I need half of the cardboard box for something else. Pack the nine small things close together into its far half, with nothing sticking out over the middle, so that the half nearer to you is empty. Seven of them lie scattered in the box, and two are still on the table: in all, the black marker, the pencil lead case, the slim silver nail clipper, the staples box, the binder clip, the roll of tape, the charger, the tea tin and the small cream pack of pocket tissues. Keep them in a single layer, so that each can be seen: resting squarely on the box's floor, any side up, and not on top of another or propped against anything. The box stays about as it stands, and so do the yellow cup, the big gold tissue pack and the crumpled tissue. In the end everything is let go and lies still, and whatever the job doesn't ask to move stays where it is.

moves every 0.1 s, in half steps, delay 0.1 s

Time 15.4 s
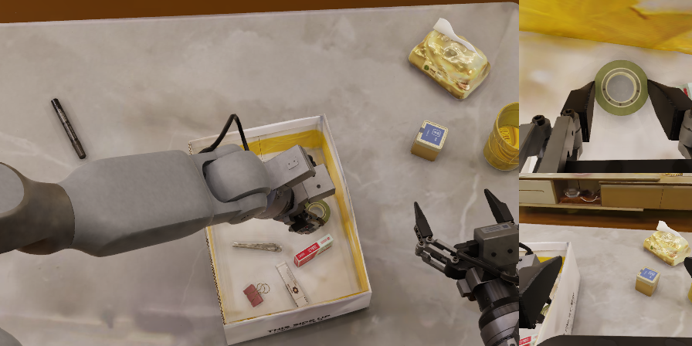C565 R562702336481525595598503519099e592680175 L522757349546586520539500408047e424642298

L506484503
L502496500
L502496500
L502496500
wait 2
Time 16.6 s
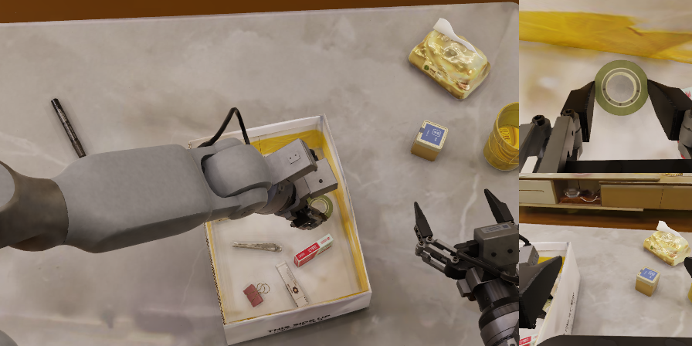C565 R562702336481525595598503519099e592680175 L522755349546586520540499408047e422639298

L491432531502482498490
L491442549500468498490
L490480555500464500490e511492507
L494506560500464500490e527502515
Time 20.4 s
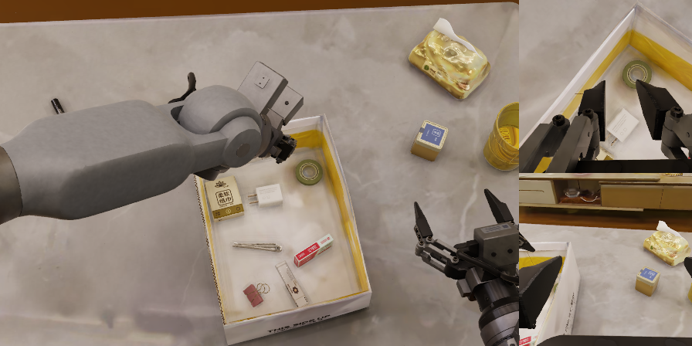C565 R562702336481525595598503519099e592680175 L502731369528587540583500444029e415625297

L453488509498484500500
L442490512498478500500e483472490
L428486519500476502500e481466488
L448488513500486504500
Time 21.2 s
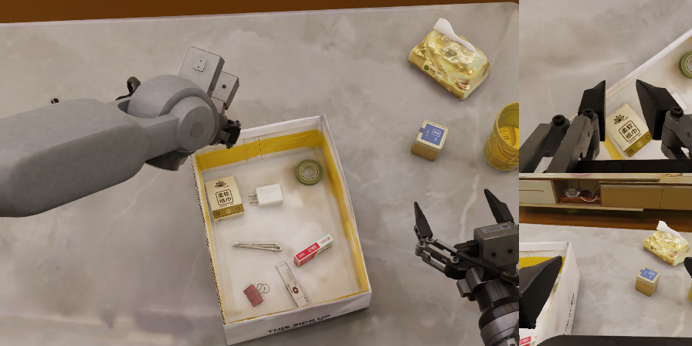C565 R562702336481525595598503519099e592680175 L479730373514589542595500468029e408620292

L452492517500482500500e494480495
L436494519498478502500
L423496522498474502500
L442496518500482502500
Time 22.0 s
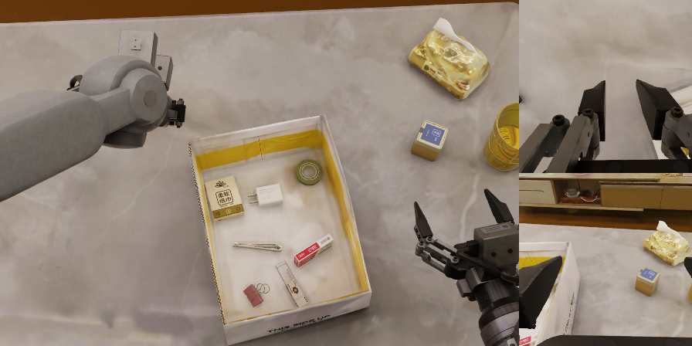C565 R562702336481525595598503519099e592680175 L455730379502591542600500496029e404618288

L446498517498482500500
L438504516496478500500e500494500
L421502522498474502500e498496498
L440500518500482502500
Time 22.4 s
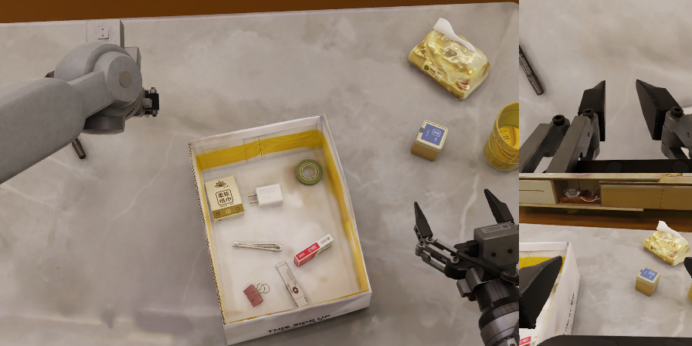C565 R562702336481525595598503519099e592680175 L442731382495592539599500512029e403618288

L448502517500482500500
L438510516498476500500
L424512520498474500500
L444506516500482500500
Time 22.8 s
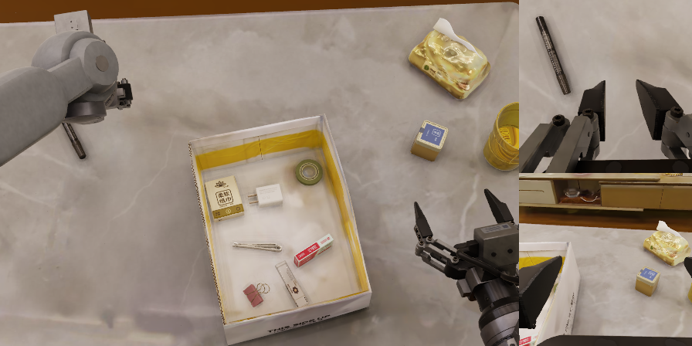C565 R562702336481525595598503519099e592680175 L430733384490592537597500526029e403620288

L448512515498482500500
L442522516498478498500
L428528519498476500500
L448518515500484500500
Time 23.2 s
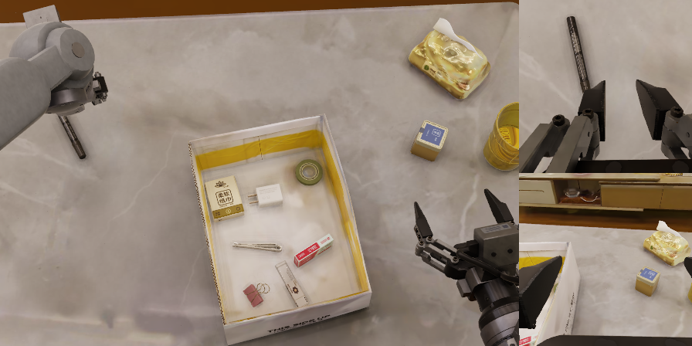C565 R562702336481525595598503519099e592680175 L419737386485593533592501539029e404623289

L460526514500486500500
L465538512498486498500
L461544510498486498500
L461534510500486500500
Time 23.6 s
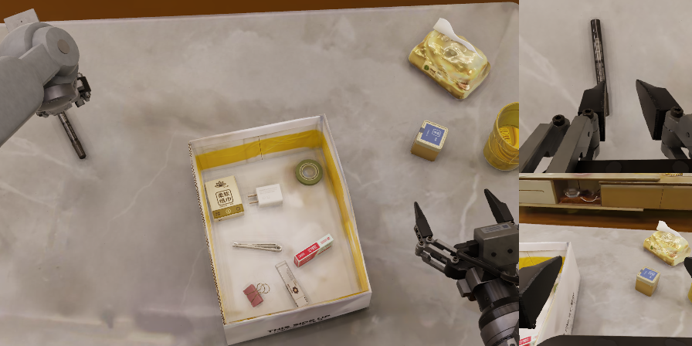C565 R562702336481525595598503519099e592680175 L412745388483594531588500547029e407628291

L477518508500492500500
L491518507
L497520506
L498522502500498500500
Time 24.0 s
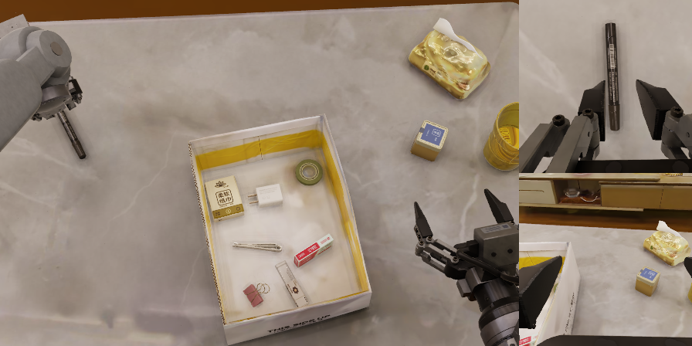C565 R562702336481525595598503519099e592680175 L410749389483594530587500549029e409631292

L496518502
L496514504
L496512504
L498512502500498500500
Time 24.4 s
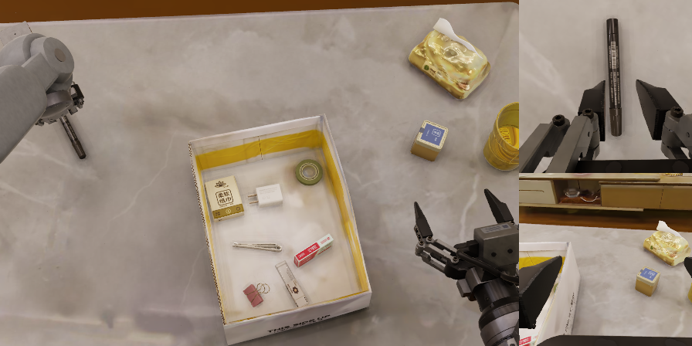C565 R562702336481525595598503519099e592680175 L409752389483594530587500549029e410633292

L498514502
L498510502
L498504502
hold
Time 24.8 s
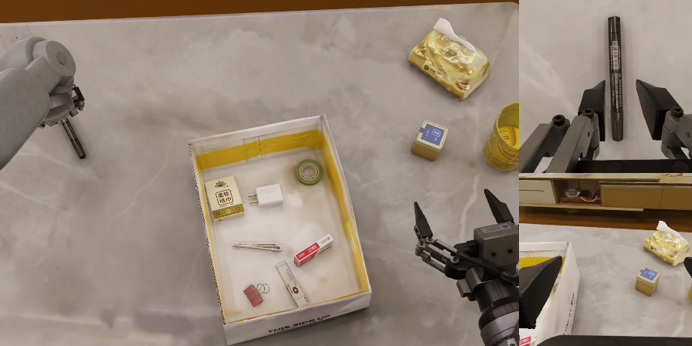C565 R562702336481525595598503519099e592680175 L408754389482594530587500550029e412635293

hold
hold
L498520500500498500500
L496538500
L494546497
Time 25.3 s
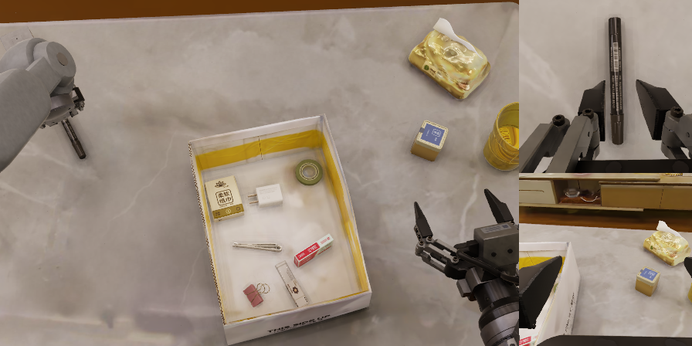C565 R562702336481525595598503519099e592680175 L409759389483594530586500550029e414638294

L492538501
L492526503
L494520501
L494510499502498500471
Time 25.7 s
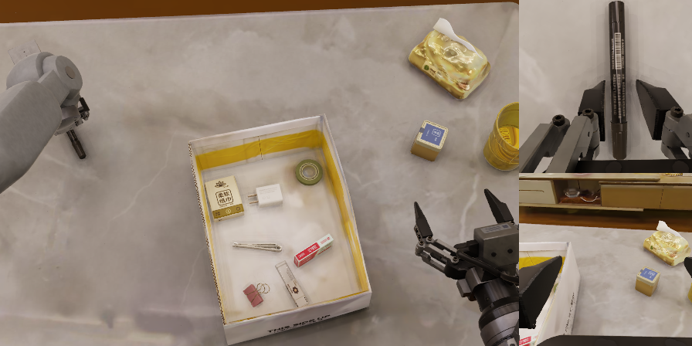C565 R562702336481525595598503519099e592680175 L408764390482594530586500551024e416642294

L496504500502498500471
L498500500500500500481
L498500498500500500488
L498500498500500500488
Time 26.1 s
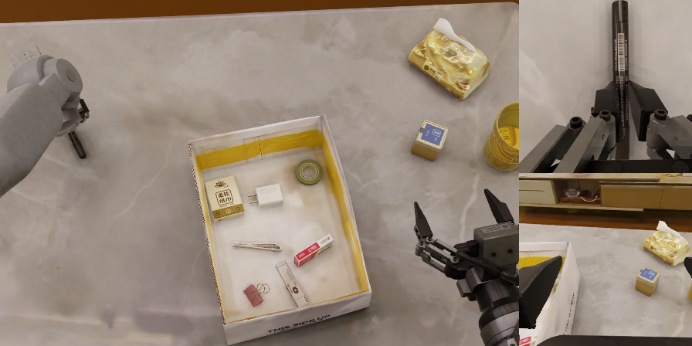C565 R562702336481525595598503519099e592680175 L408764390482594531586500551013e417642294

L500500498500500500488
L500488500
L500476500
L500462502
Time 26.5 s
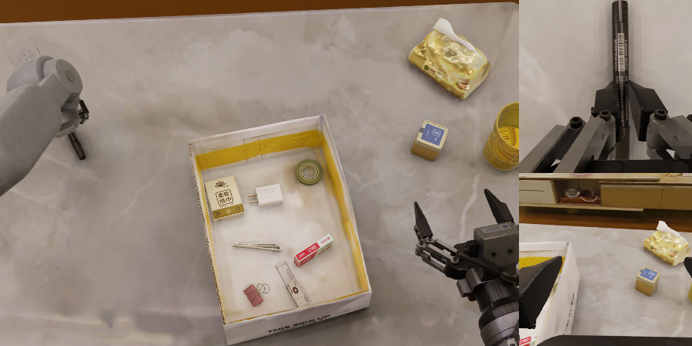C565 R562702336481525595598503519099e592680175 L408763389482594530586500551013e415641294

L502452504
L504468504
L508486505
L506498501
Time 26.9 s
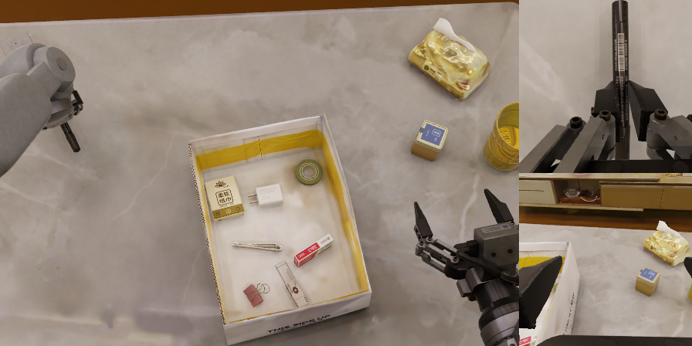C565 R562702336481525595598503519099e592680175 L408757389482594531586500551013e412637293

hold
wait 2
L504468500500502500490
L508436499500504500490
L531408495500516498490
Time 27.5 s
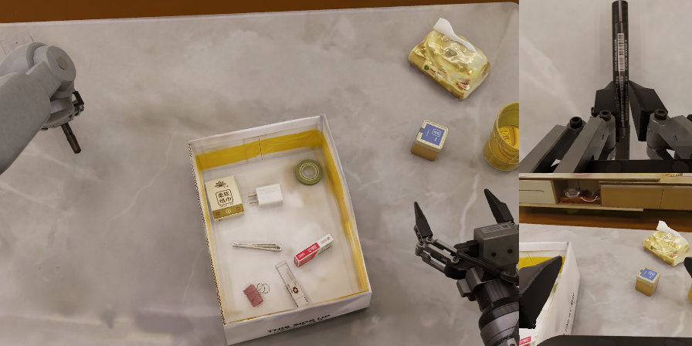C565 R562702336481525595598503519099e592680175 L408752389482594530587501550013e410633291

L558404484500528498490
L577424474500538500490
L586446469498542500490
L584466466496540498490
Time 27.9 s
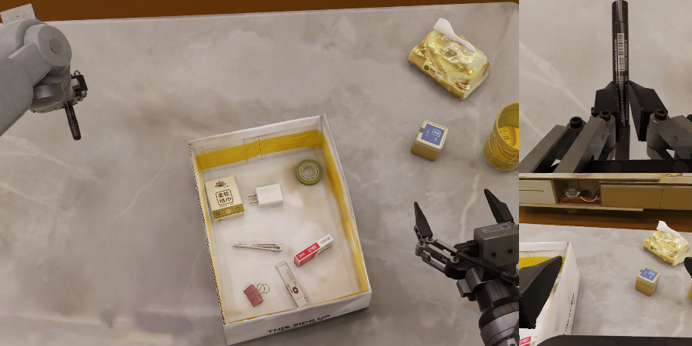C565 R562702336481525595598503519099e592680175 L420736385489594533596501529013e403622287

L576474470498536498490
L548484479500524500490
L551488477498526500490
L559486474498532500490
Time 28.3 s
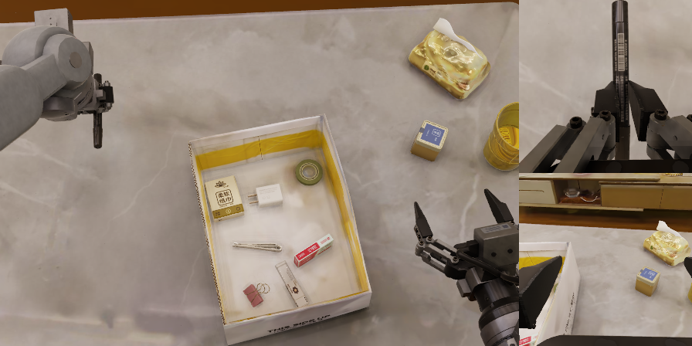C565 R562702336481525595598503519099e592680175 L433731380498594534600500505013e401616285

L546490481500524500490
L548494479500524500490e511464507
L557494474498532500490e517458512
L548492483500526500490
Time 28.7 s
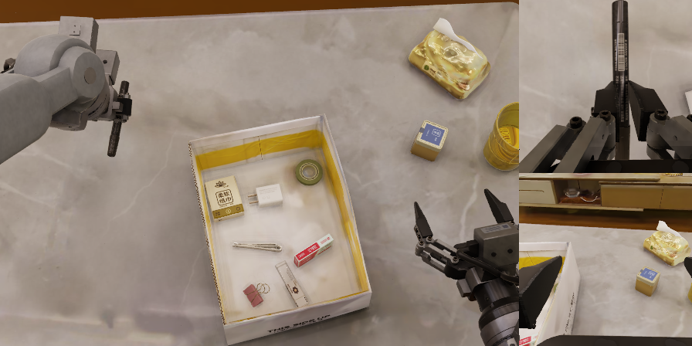C565 R562702336481525595598503519099e592680175 L444730376505594533599500486013e402612286

L548496481500524500490
L557498474498532502490e521470514
L548496479498524500490e526462517
L548496483500524500490
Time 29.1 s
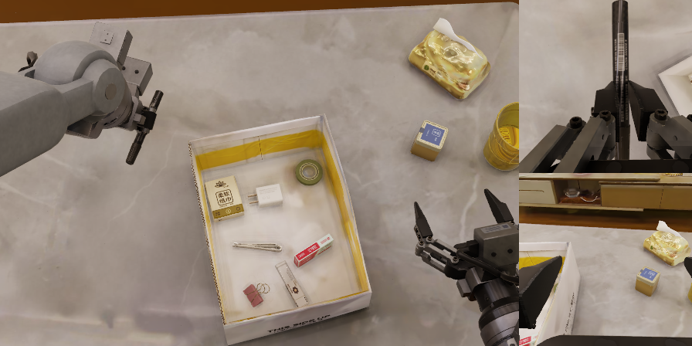C565 R562702336481525595598503519099e592680175 L454729372511594531595500468013e405607288

L553500477500532502490
L548500479498524500490
L548498479498524500490e534466520
L555500478500532502490e542460522
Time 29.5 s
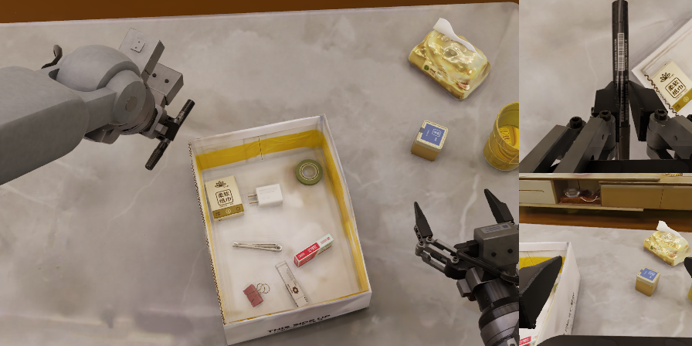C565 R562702336481525595598503519099e592680175 L462729369516595529589499454013e408604290

L546498483500526502490
L544500478498524500490
L553502477500530502490e538476518
L548500481500524500490e542470518
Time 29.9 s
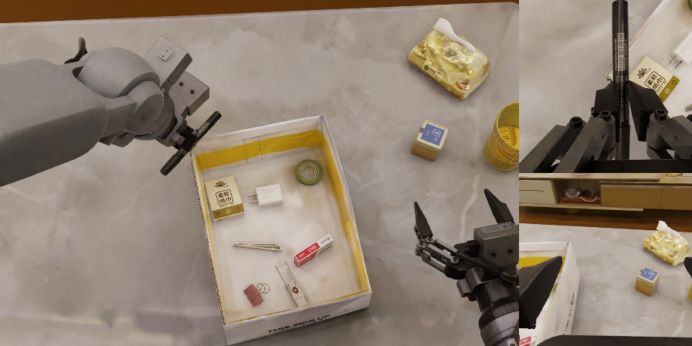C565 R562702336481525595598503519099e592680175 L474729364521595525577500436013e415599294

L544500480500526502490
L549502477500532502490
L548500483500524500490
L546504483500522502490
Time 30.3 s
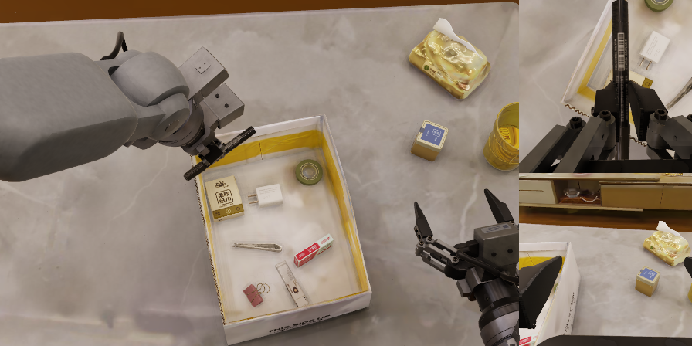C565 R562702336481525595598503519099e592680175 L483729360525595520564500423013e423595298

L556508480500530502490e548490521
L550508481500524500490e544490519
L538516486500522502490
L546526485500528502490
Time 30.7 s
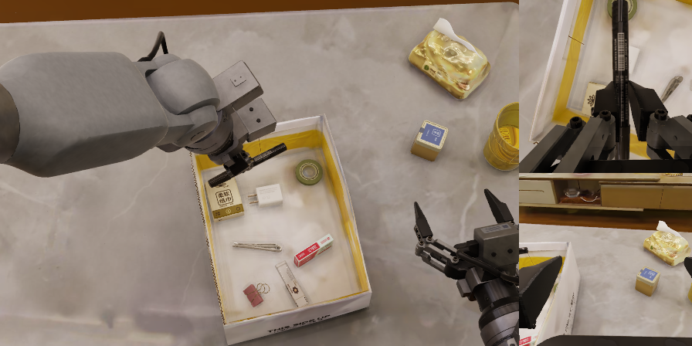C565 R562702336481525595598503519099e592680175 L493731357527595516549500413013e430595301

L552528483500526500490
L542538486500520500490
L541548490500518500490e518552518
L546558487498520502490e518566520
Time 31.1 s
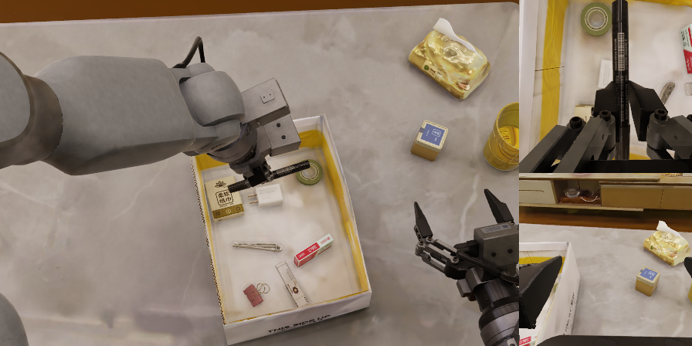C565 R562702336481525595598503519099e592680175 L504740353529595510531500405013e437601305

L531538491498512500490
L524540500500508500490
L518552504502506500490
L519558496500506500490e505564507
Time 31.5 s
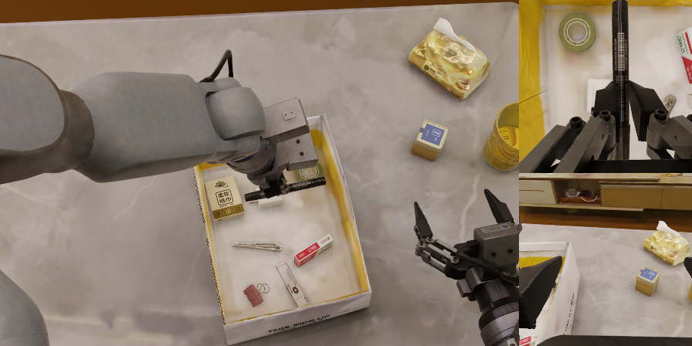C565 R562702336481525595598503519099e592680175 L510750351529595508525500403013e439611307

L510548499500504500490e496560504
L510526503
L506522505
L506522505
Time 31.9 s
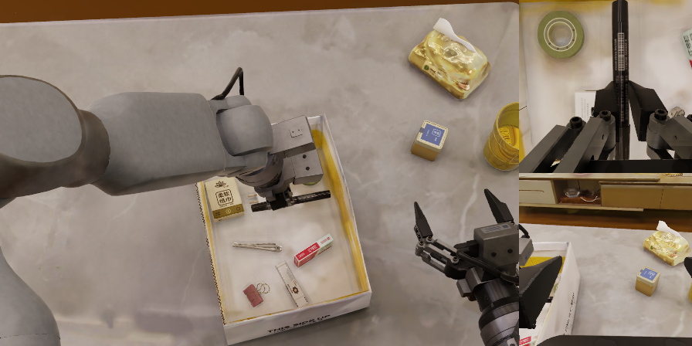C565 R562702336481525595598503519099e592680175 L511755351530595507524500403013e440619308

L504524502e496534498
L502520504e490534497
L502518502
L500516502500502500490
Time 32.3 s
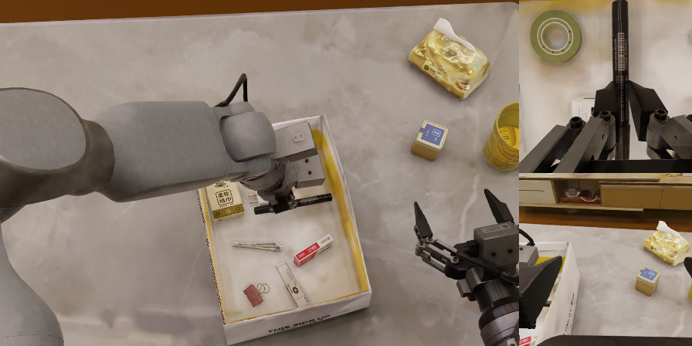C565 R562702336481525595598503519099e592680175 L511760351530595507524500403013e440623308

L500514502
L502516502
L500512500e494522497
L498506500500500502514e490518497
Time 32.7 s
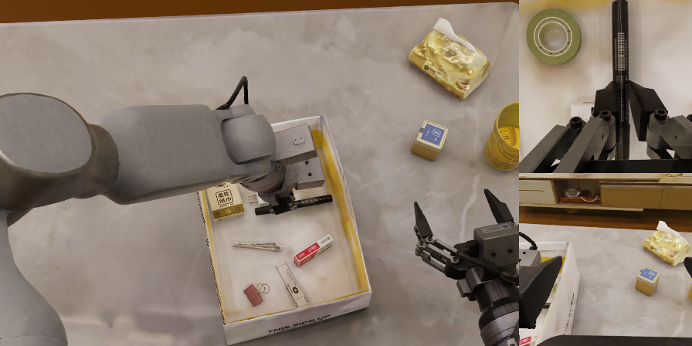C565 R562702336481525595598503519099e592680175 L512762351529595507522501403013e440625308

L500500500500498500507
L502500502500500500505
hold
hold
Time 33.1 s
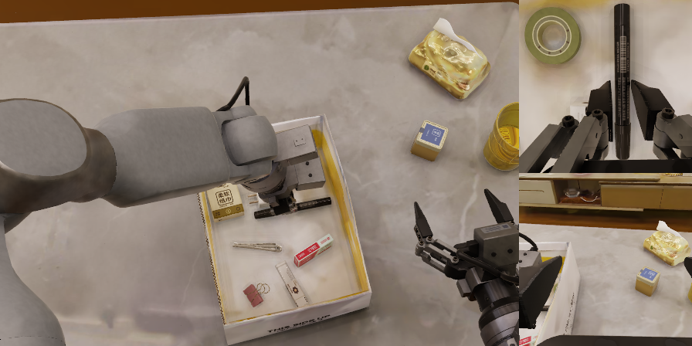C565 R562702336481525595598503519099e592680175 L512762352529595507523500403020e439627307

hold
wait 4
L498478496
L495454493
L481442474500512496505
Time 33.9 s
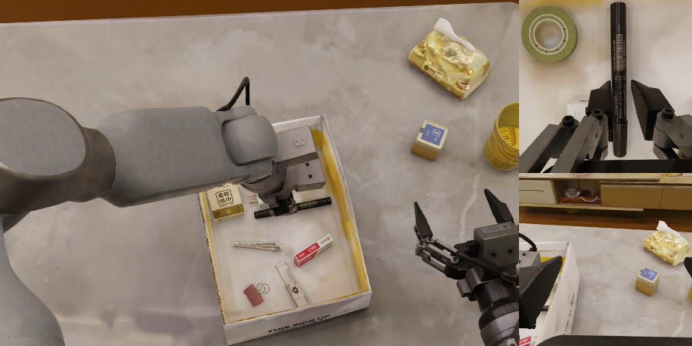C565 R562702336481525595598503519099e592680175 L511757350530595507521500402021e435623306

L467444452501522494505
L460472440498522496500
L470490445500518496500e454486481
L476500455500514498500e463498484
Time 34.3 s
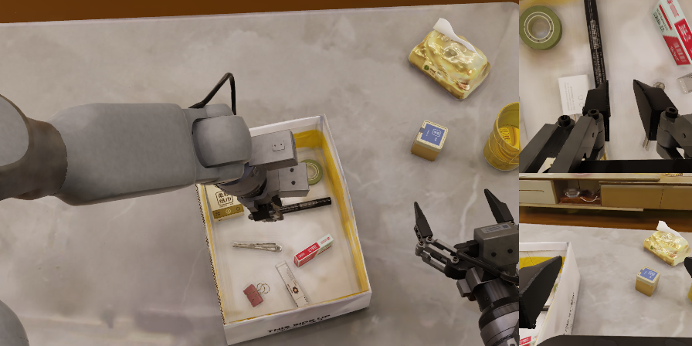C565 R562702336481525595598503519099e592680175 L503752341533594503508501400024e428617304

L482498464498510498500
L491498473498510498500
L488502483498506498500
L489504489500504498500
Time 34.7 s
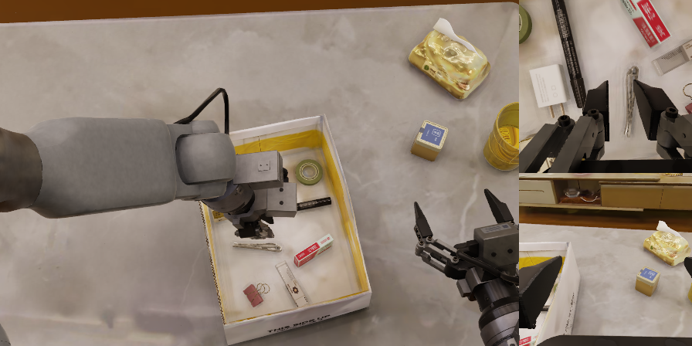C565 R562702336481525595598503519099e592680175 L502752337534594501502500400024e424616302

L489506487500504498500
L490506485500504500500
L489508487500504500500
L491508487500504498500
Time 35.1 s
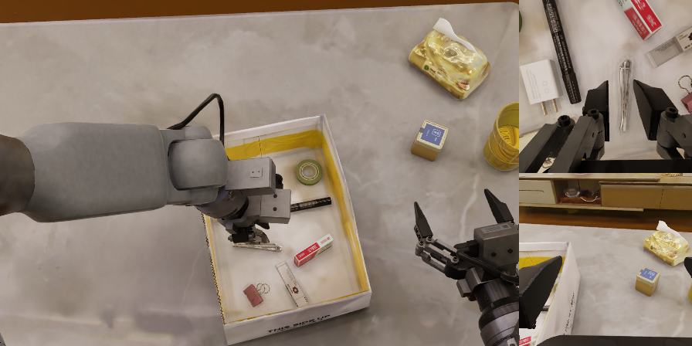C565 R562702336481525595598503519099e592680175 L500753335535594500499500400024e423616301

L493504491
L497502494
hold
hold
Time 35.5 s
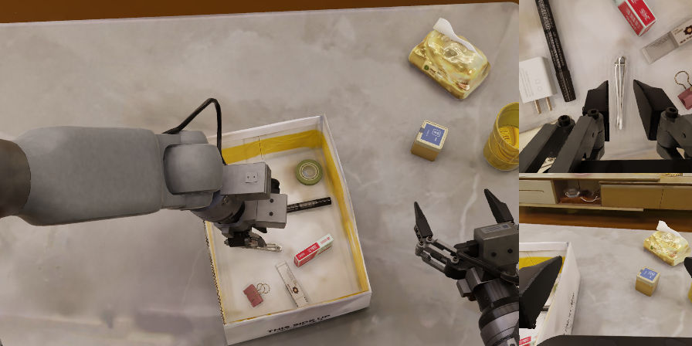C565 R562702336481525595598503519099e592680175 L500754334536593500498500400024e423618301

hold
L500518496
L502536496500502500500
L500544496
L500538502
L495528506
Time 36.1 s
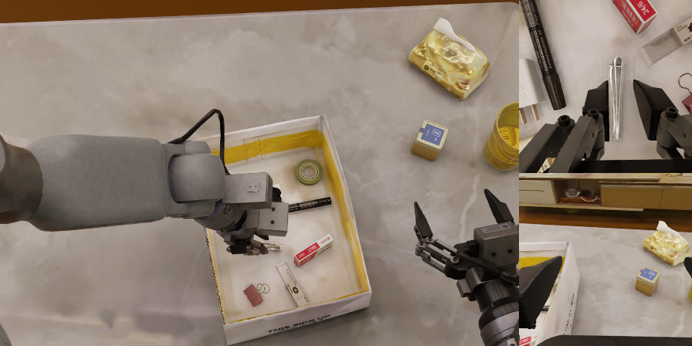C565 R562702336481525595598503519099e592680175 L500762333536593499497500400024e424622302

L498522504
L498512504500500502476
L500504502500500502476
L498500504500500500484
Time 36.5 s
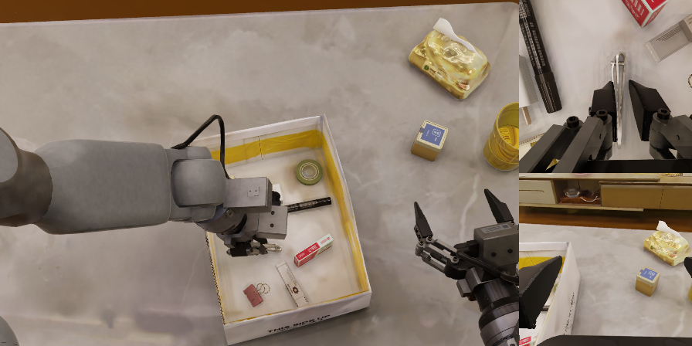C565 R562702336481525595598503519099e592680175 L500764333535594499497500400011e425624302

L498500504500500500490
L498500504500500500490
L498500502500500500490
L498488500
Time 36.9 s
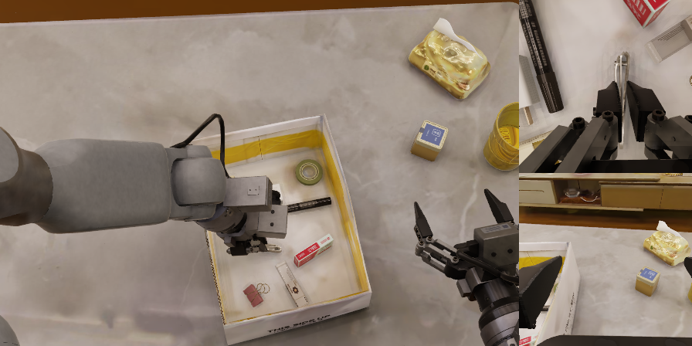C565 R562702336481525595598503519099e592680175 L500763333535594499497500400011e425623302

L500476500
L500462502
L502454500
L504468500e483488492
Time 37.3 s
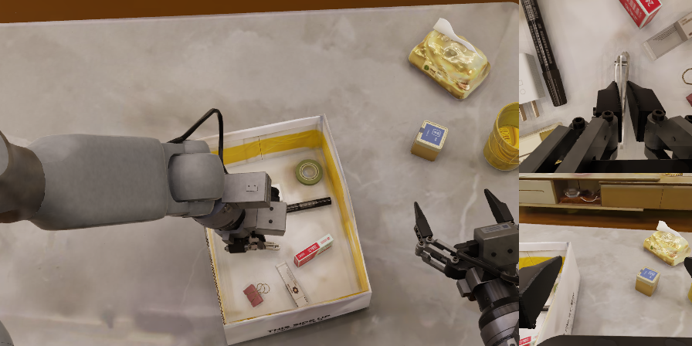C565 R562702336481525595598503519099e592680175 L499758333535594499497500400011e424620302

L506486499e488500495
L504498496
L502500496
hold
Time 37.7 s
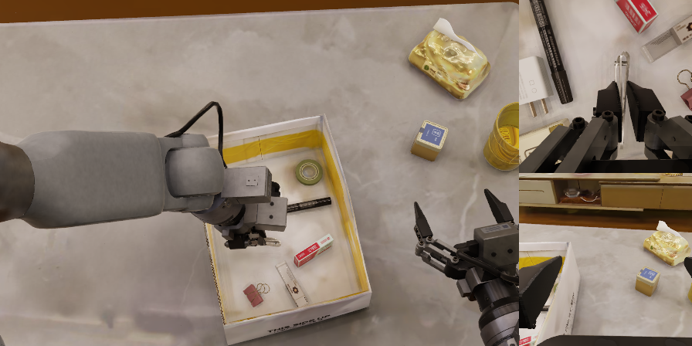C565 R562702336481525595598503519099e592680175 L499756334535594499497500400011e423620301

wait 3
L527504515502490500490
L549506533502480500490
L560508540502478498490
L550508543504480500490
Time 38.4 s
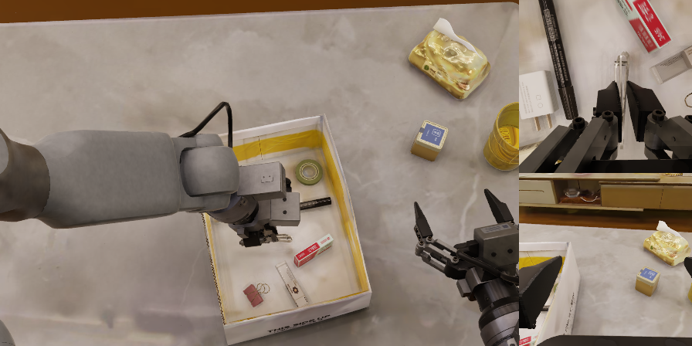C565 R562702336481525595598503519099e592680175 L507757338536593503508500400011e426623303

L538510536504482500490
L535506528502486500490
L522506522502490500490
L516508520502492500490
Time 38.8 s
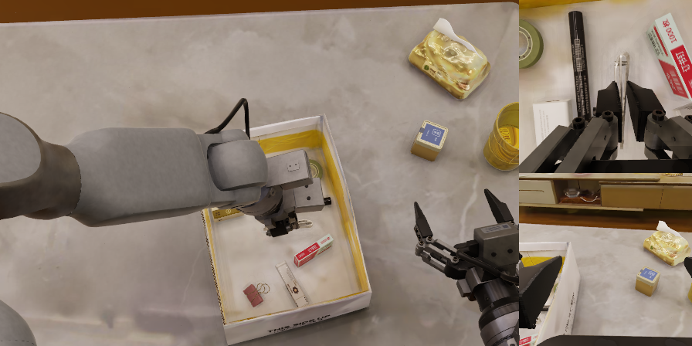C565 R562702336481525595598503519099e592680175 L514759343535593508518502402011e431628304

L510514515502494500490
L511514511
L509512509500496500490
L509510511
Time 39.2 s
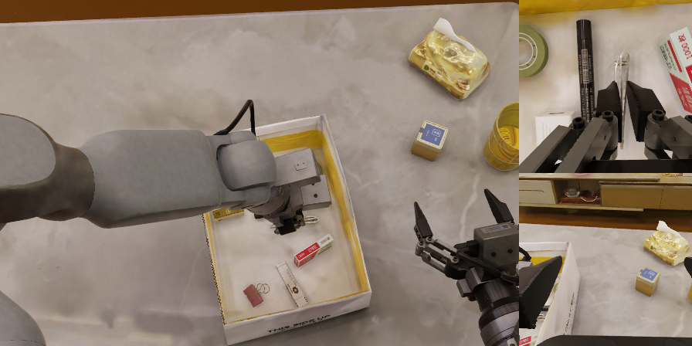C565 R562702336481525595598503519099e592680175 L516762345535593509521502402011e433630305

L507510513502496500490
L507510511
L505506507502498500514
L503502506500498500507
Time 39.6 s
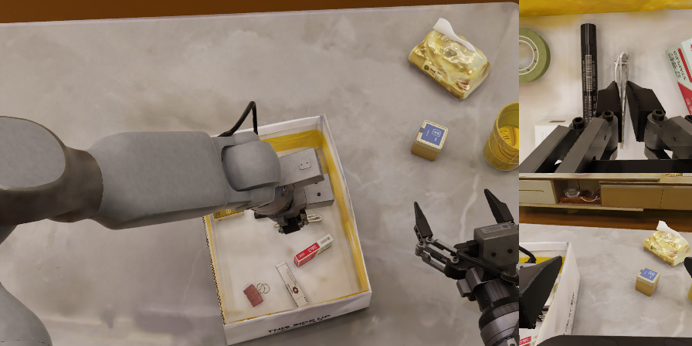C565 R562702336481525595598503519099e592680175 L517763346535593510523502403015e434632305

L502500504500498502505
hold
hold
hold
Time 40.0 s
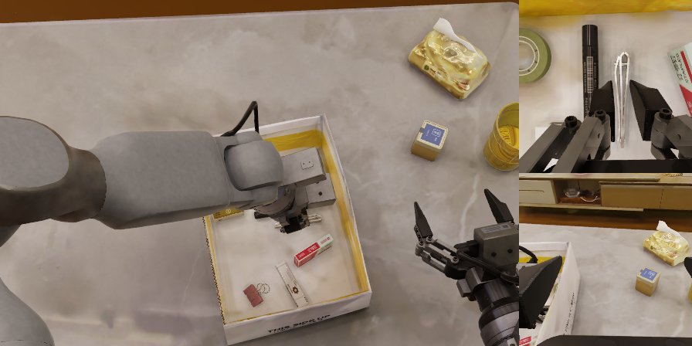C565 R562702336481525595598503519099e592680175 L517763346534593511523502403018e434631305

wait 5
L498470500
L500442498500498500500
L506434479500484498511
L511448455498472498511
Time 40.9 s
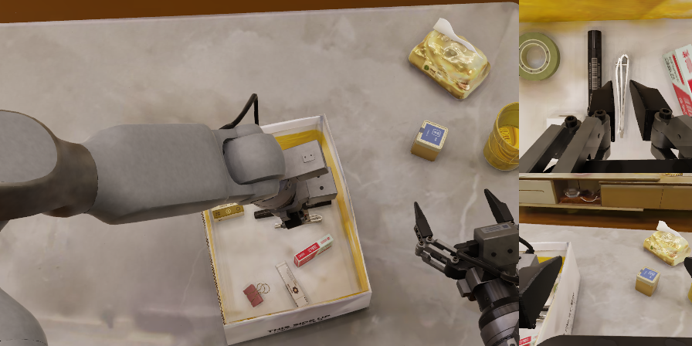C565 R562702336481525595598503519099e592680175 L517754345532593515533503406023e431628304

L513476437496474498508
L515490449496480498500e496490500
L509500457496484500500e509480507
L503498474500490500500
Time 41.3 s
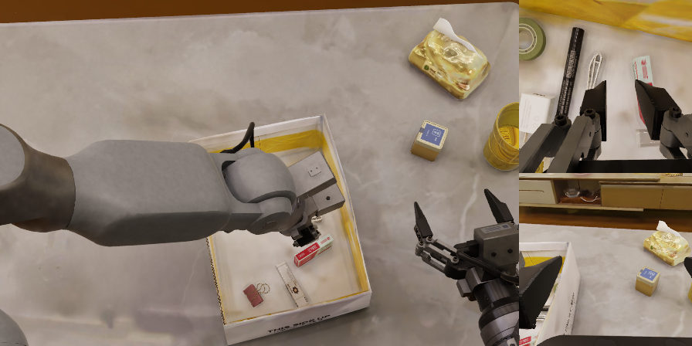C565 R562702336481525595598503519099e592680175 L519751337531593518547501412027e428627303

L502498482500494500500
L500500484498494500500e510484505
L502500482498492500500e513480507
L502500484500492500500
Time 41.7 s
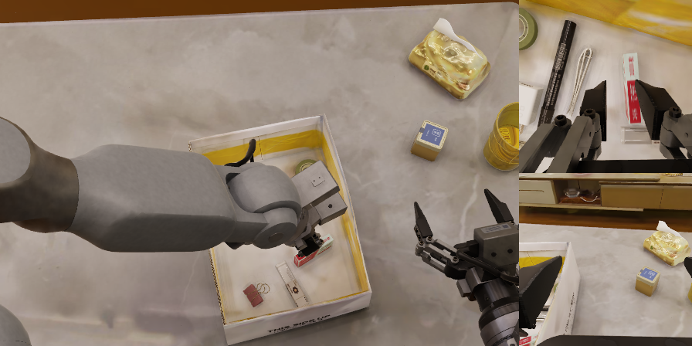C565 R562702336481525595598503519099e592680175 L519751334530594519551501414027e429625304

L502500480500492500500
L502500482498492500500
L503500486e508490503
L500500496e508486505
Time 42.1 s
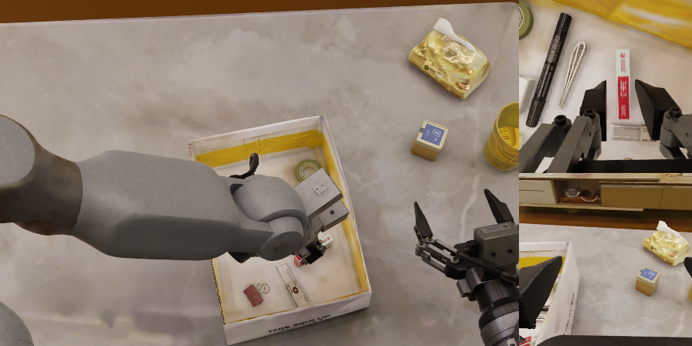C565 R562702336481525595598503519099e592680175 L519752332529594520556500417027e430624304

hold
hold
hold
hold
hold
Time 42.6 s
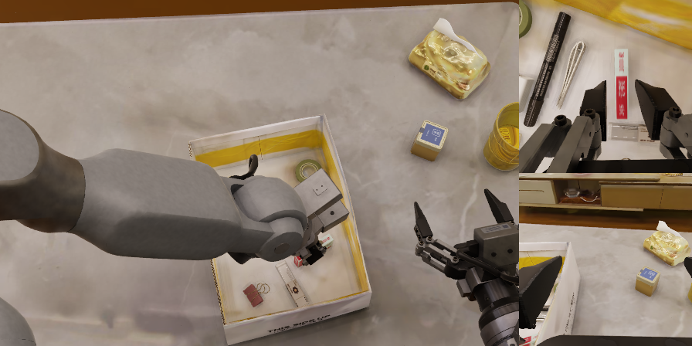C565 R562702336481525595598503519099e592680175 L519751332529594520556500417027e431624305

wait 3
L500522498
L500542496
L498536496
L498524500
